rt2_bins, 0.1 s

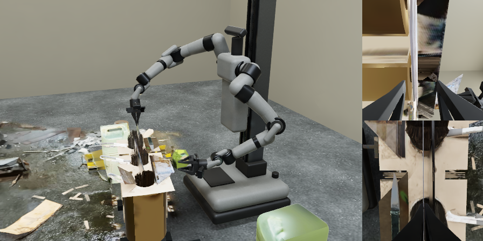R 506 -125 159, 3 38 -92, 99 -14 -2, 2. L 360 155 14, 98 -22 2, -2 1 100, 38. Camera 925 1694 854, -33 -88 -34, -94 35 0

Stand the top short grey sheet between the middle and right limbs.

0 128 128 128 128 128 128 255 129 129 128 129 128 128 146
